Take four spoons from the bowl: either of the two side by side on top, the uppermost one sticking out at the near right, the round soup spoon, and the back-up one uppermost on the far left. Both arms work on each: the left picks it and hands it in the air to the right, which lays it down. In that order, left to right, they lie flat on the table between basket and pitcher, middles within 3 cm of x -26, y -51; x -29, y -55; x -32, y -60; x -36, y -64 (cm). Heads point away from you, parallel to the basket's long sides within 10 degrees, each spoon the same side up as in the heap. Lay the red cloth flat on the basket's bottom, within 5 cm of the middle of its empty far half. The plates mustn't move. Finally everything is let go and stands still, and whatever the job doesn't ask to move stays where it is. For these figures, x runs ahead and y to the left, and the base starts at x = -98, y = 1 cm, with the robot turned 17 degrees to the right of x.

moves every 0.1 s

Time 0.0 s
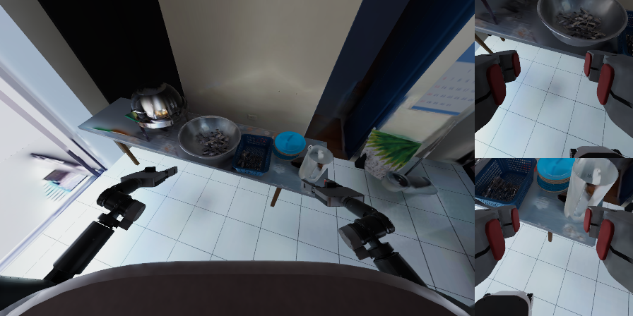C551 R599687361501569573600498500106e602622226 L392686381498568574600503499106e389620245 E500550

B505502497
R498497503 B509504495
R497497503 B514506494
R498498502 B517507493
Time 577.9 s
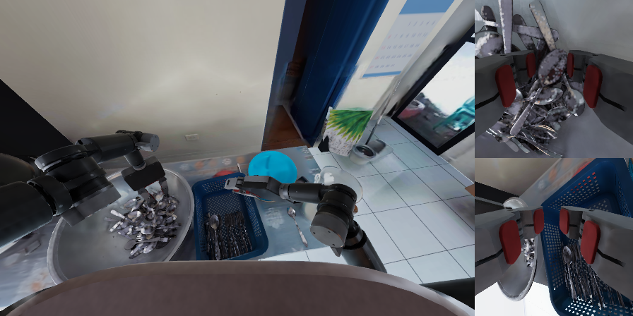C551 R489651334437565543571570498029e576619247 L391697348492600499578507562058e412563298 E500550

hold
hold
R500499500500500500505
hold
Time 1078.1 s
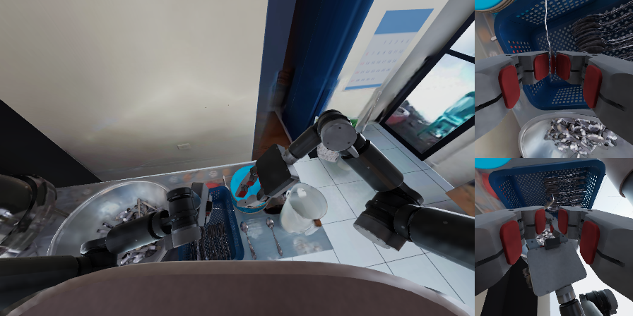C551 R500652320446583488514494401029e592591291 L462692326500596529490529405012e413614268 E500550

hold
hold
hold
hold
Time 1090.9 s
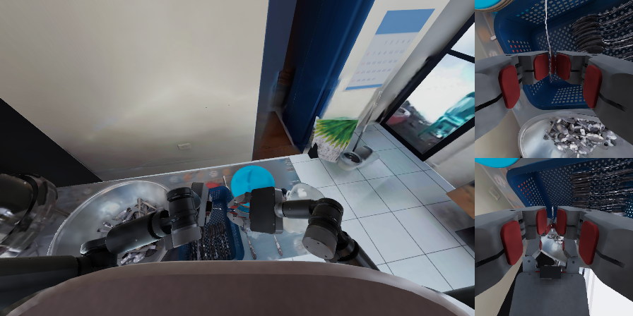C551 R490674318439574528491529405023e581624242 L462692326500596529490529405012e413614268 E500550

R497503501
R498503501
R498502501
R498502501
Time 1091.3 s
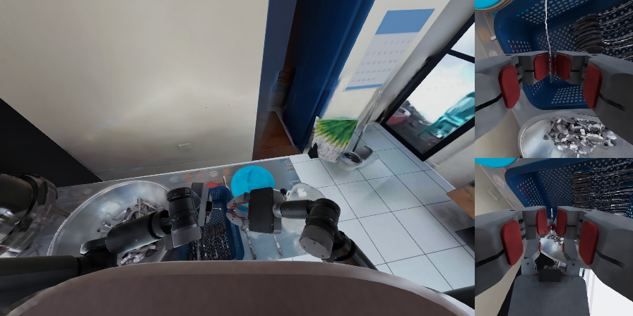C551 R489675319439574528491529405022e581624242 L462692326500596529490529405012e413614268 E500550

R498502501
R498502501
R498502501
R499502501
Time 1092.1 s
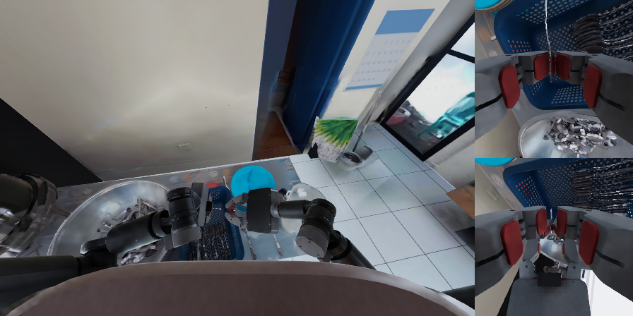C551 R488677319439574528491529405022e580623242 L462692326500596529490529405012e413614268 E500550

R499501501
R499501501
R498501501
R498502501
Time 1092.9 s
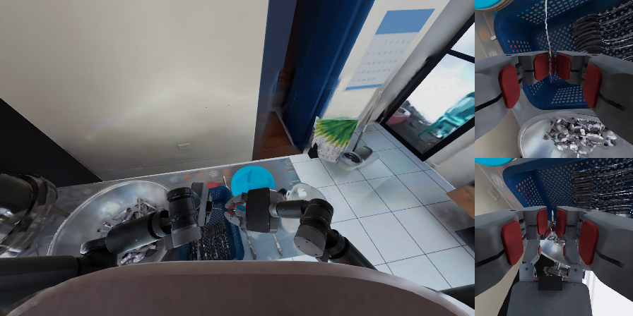C551 R487678320439574528491529405023e581623243 L462692326500596529490529405012e413614268 E500550

hold
hold
hold
hold
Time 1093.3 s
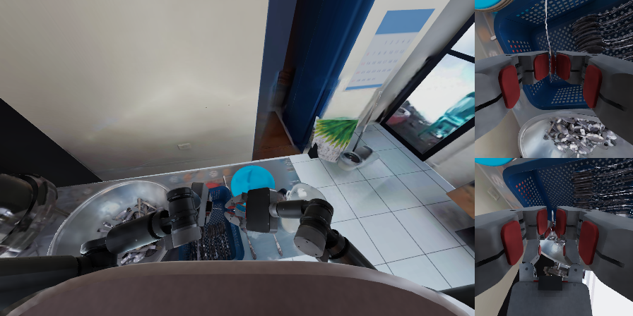C551 R487678320439574528491529405023e581623243 L462692326500596529490529405012e413614268 E500550

hold
hold
hold
hold
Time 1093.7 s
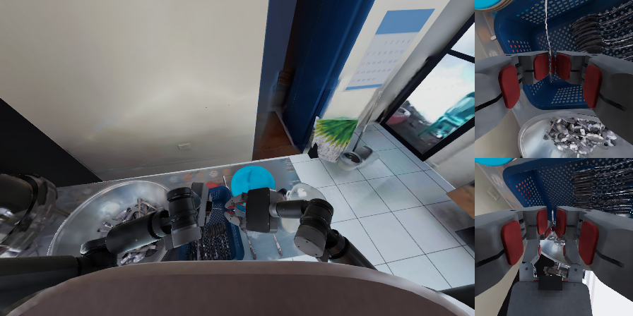C551 R487678320439574528491529405022e581623243 L462692326500596529490529405012e413614268 E500550

hold
hold
hold
hold
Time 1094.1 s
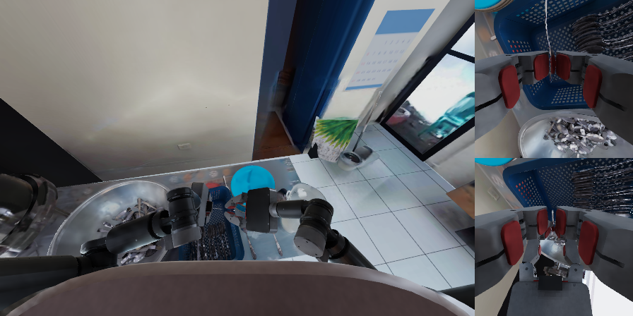C551 R487678320439574528491529405021e581623243 L462692326500596529490529405012e413614268 E500550

hold
hold
hold
hold
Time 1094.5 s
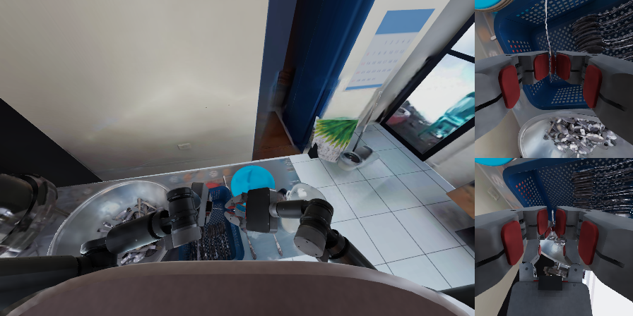C551 R487678320439574528491529405023e581623243 L462692326500596529490529405012e413614268 E500550

hold
hold
hold
hold
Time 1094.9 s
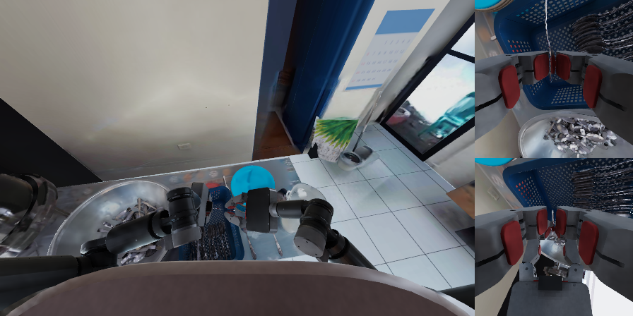C551 R487678320439574528491529405023e581623243 L462692326500596529490529405012e413614268 E500550

hold
hold
hold
hold
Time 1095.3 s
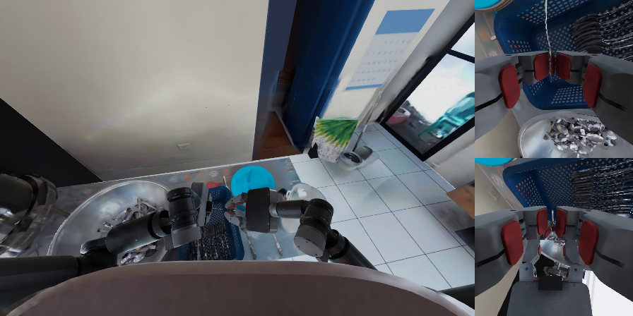C551 R487678320439574528491529405023e581623243 L462692326500596529490529405012e413614268 E500550

hold
hold
hold
hold
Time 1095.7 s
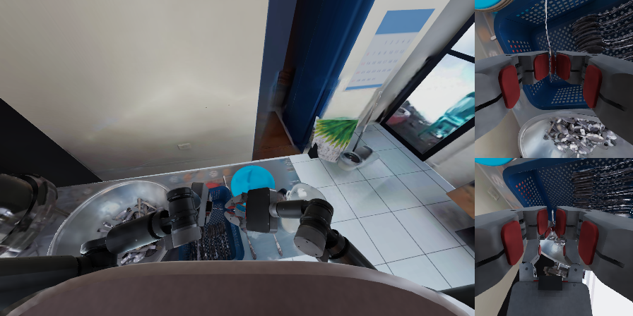C551 R487678320439574528491529405021e581623243 L462692326500596529490529405012e413614268 E500550

hold
hold
hold
hold
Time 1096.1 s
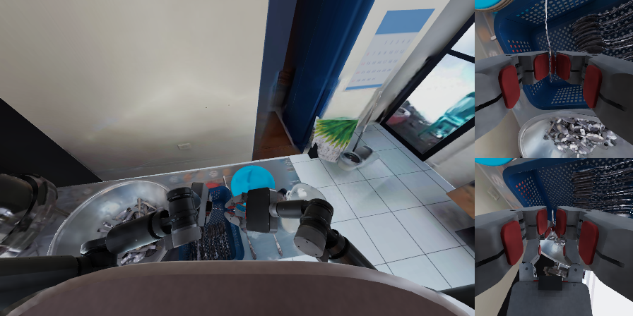C551 R487678320439574528491529405023e581623243 L462692326500596529490529405012e413614268 E500550

hold
hold
hold
hold
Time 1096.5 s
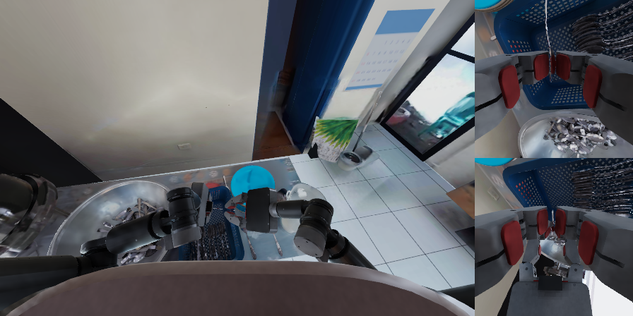C551 R487678320439574528491529405023e581623243 L462692326500596529490529405012e413614268 E500550

hold
hold
hold
hold
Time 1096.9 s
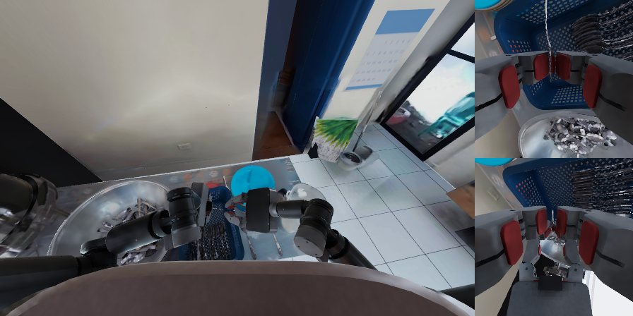C551 R487678320439574528491529405024e581623243 L462692326500596529490529405012e413614268 E500550

hold
hold
hold
hold
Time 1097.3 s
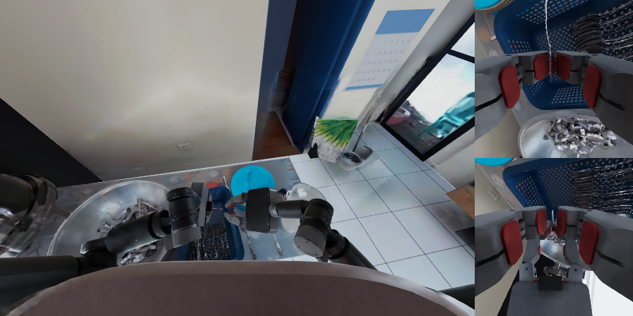C551 R487678320439574528491529405025e581623243 L462692326500596529490529405012e413614268 E500550

hold
hold
hold
hold
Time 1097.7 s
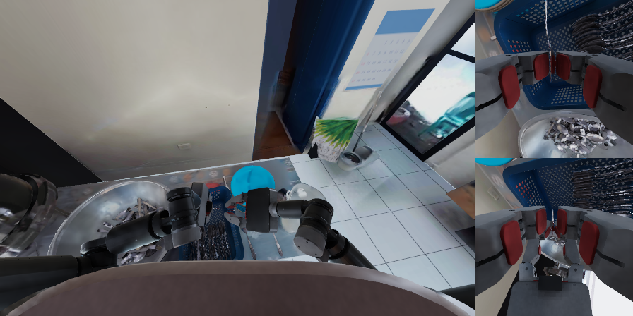C551 R487678320439574528491529405025e581623243 L462692326500596529490529405012e413614268 E500550

hold
hold
hold
R500500499500500500496
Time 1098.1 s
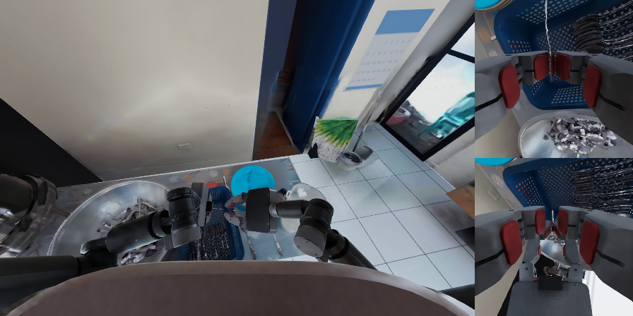C551 R487678320439574528491529405026e581623243 L462692326500596529490529405012e413614268 E500550

hold
R499500500500500500494
R499501500
hold
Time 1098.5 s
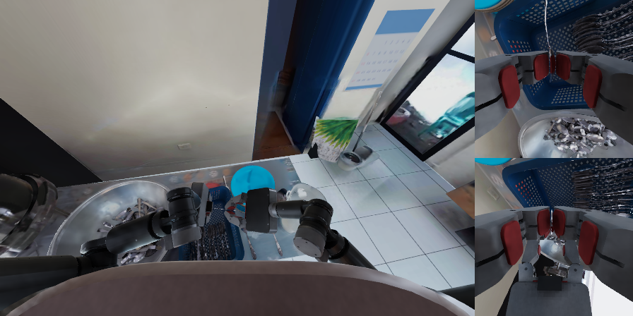C551 R487678320439574528491529405013e581623243 L462692326500596529490529405012e413614268 E500550

hold
R499500500500500500496
hold
R500501500500500500505
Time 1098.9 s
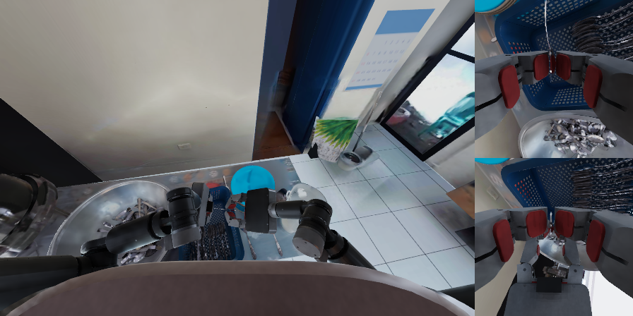C551 R486678320439574528491529405003e581623243 L463692326501596529490529405011e413614268 E500550

hold
R500500500500500500505
hold
R500500501500500500507
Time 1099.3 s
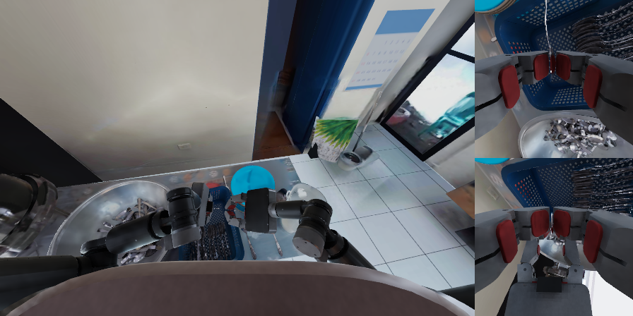C551 R486678320439574528491529405005e581623243 L462692326501596529490529405012e413614268 E500550

hold
R500500500500500500506
R500500500500500500505
R500500500500500500505
R500499500500500500507
R500500500500500500507
hold
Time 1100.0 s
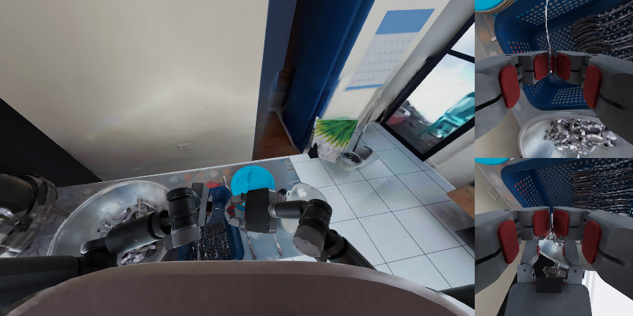C551 R486679320439574528491529405006e581623243 L462692326501596529490529405012e413614268 E500550

R500500500500500500505
R500499500500500500505
R500499500500500500506
R500500500500500500507
R500500500500500500505
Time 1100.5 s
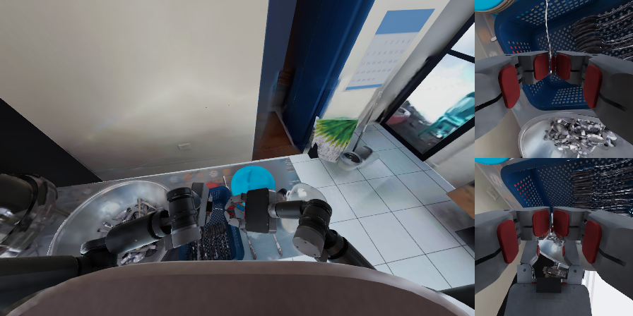C551 R486679319439574528491529405005e581623243 L462692326501596529490529405012e413614268 E500550

hold
R500500500500500500505
R500500500500500500505 L500500500500500500506
R500500500500500500507 L500500500500500500505
R500499500500500500507
hold
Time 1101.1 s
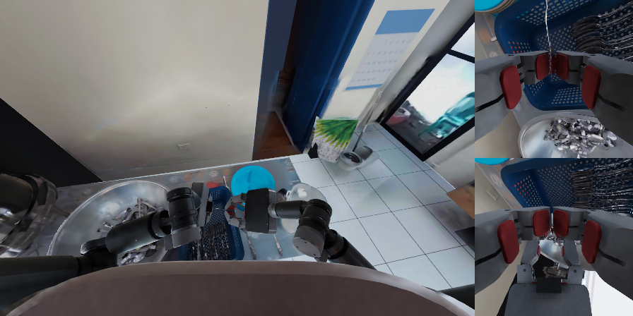C551 R486679320439574528491529405006e581623243 L462692326501596529490529405014e413614268 E500550

R500500500500500500505
R500500500500500500505
R500500500500500500506
R500500500500500500505
R500499500500500500505
R500499500500500500507
R500500500500500500506
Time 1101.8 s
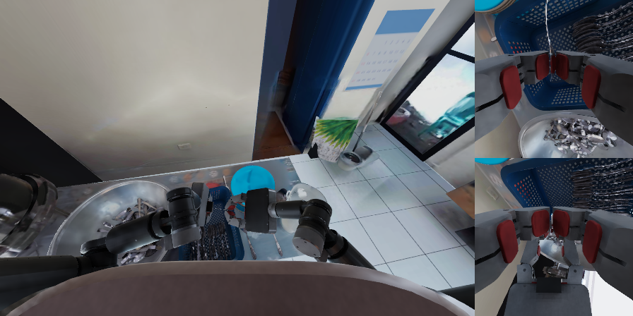C551 R486679320439574528491529405004e581623243 L462692326501596529490529405014e413614268 E500550

hold
R500500500500500500505
R500500500500500500506
R500499500500500500505
R500500500500500500505
R500500500500500500507 L500500500500500500511
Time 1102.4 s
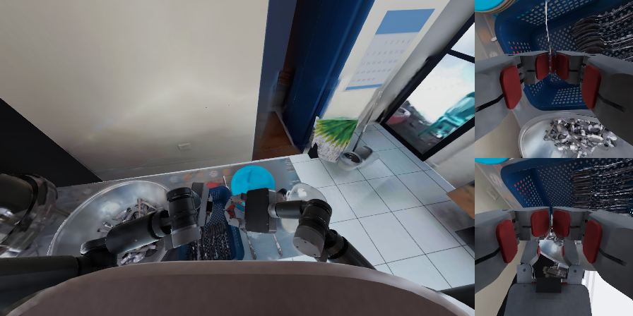C551 R486679320439574528491529405004e581623243 L462692326501596529490529405018e413614268 E500550

R500500500500500500507 L500500500500500500511
hold
R500499500500500500506
R501500500500500500505
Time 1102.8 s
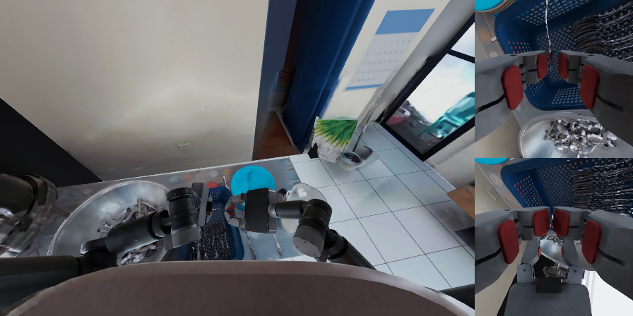C551 R486679320439574528491529405006e581623243 L462692326501596529490529405023e413614268 E500550

R500500500500500500505
R500500500500500500506
hold
R501499500500500500507
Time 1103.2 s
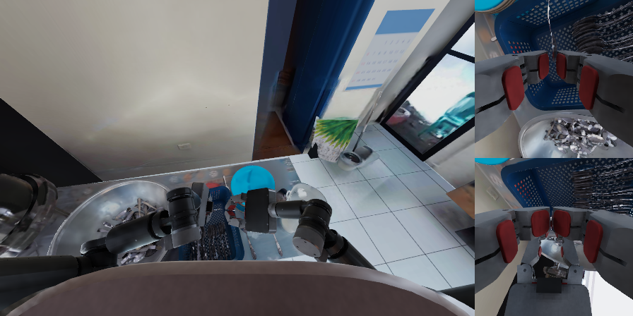C551 R486679320439574528491529405003e581623243 L462692326501596529490529405020e413614268 E500550

hold
R500500500500500500505
R500500500500500500505
hold
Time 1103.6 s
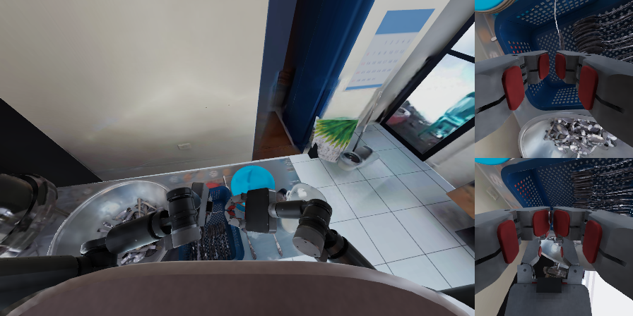C551 R486679320439574528491529405004e581623243 L462692326501596529490529405021e413614268 E500550

R500500500500500500507
R500500500500500500507
hold
R500500500500500500507
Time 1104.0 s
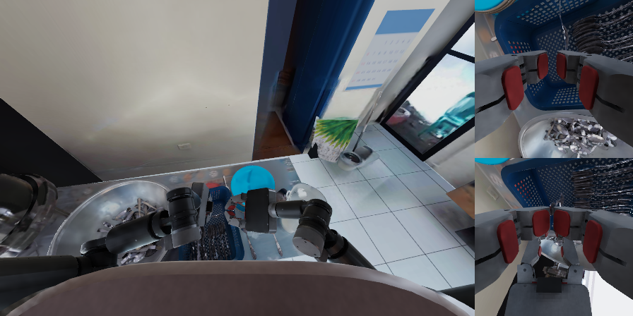C551 R486679320439574528491529405006e581623243 L462692326501596529490529405023e413614268 E500550

hold
R500500500500500500505
hold
R500499500500500500506
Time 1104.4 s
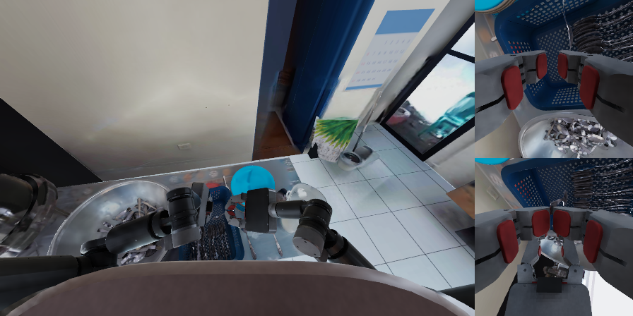C551 R486679320439574528491529405004e581623243 L462692326501596529490529405024e413614268 E500550

R500499500500500500506
hold
R500500500500500500506
R500500500500500500506
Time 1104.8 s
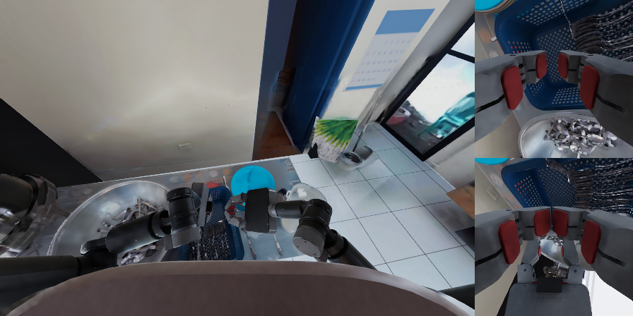C551 R486679320439574528491529405005e581623243 L462692326501596529490529405024e413614268 E500550

hold
R500500500500500500506
hold
hold
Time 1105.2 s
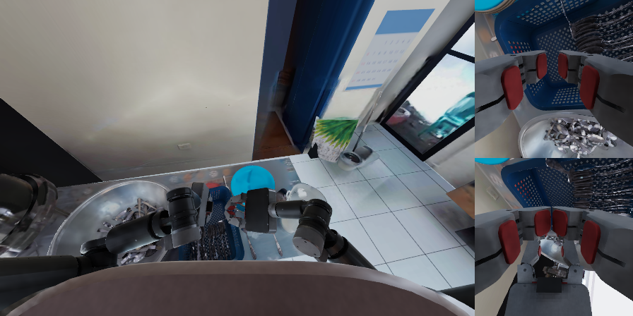C551 R486679320439574528491529405006e581623243 L462692326501596529490529405022e413614268 E500550

R500500500500500500505
R500499500500500500505
R500499500500500500505
R500500500500500500506
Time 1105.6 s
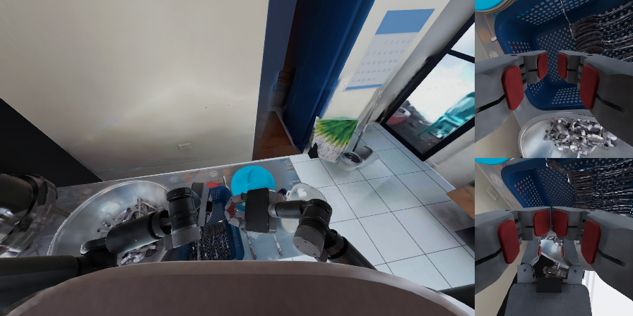C551 R486679320439574528491529405005e581623243 L462692326501596529490529405021e413614268 E500550

hold
hold
R500499500500500500505
R500500500500500500505
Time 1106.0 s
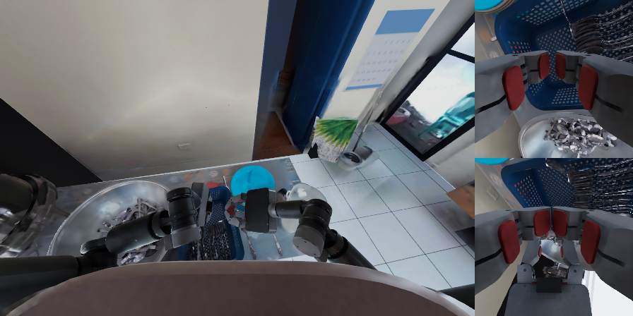C551 R486679320439574528491529405005e581623243 L462692326501596529490529405021e413614268 E500550

R500500500500500500505
R501500500500500500506
R501500500500500500506
R500500500500500500506
